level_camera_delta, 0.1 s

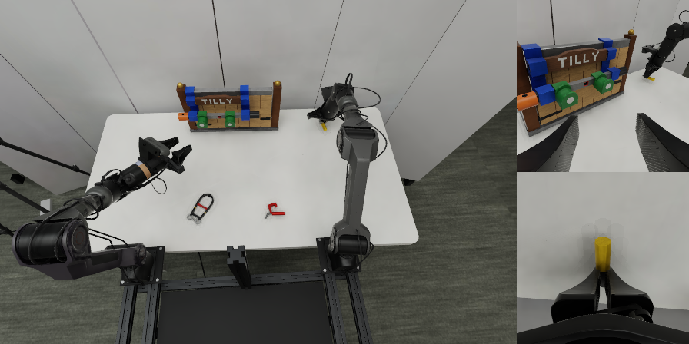R 263 902 726, -8 97 24, -98 -3 -21, 5. L -239 701 470, 61 23 76, 79 -13 -60, 52. Camera 936, 0 88 47, 100 0 0

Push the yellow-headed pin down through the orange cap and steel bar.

R448472463488522521495 L525485532492521489501
